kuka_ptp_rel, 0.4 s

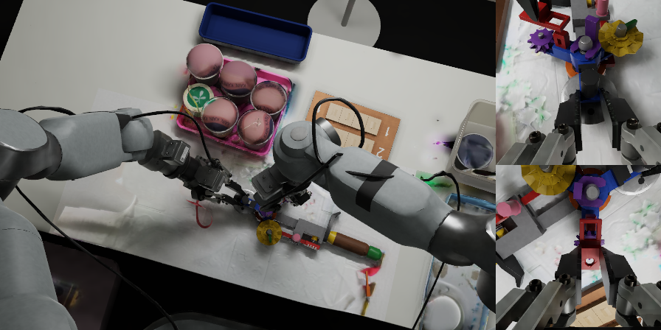R joints -9 76 -65 74 -25 -14 -68, 378 24 80, -2 1 -100, 61 79 0, 18. L joints 8 -54 93 -55 -45 -35 34, 348 111 43, -10 -75 -66, -99 13 0, 17. Camera 142 42 1317, 22 6 -97, 26 -97 0

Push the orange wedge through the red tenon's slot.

R: PTP_REL {A1 -0.47, A2 0.02, A3 -0.31, A4 0.14, A5 -0.75, A6 -0.46, A7 1.28}
R: GRIP(0.0)
L: GRIP(0.0)
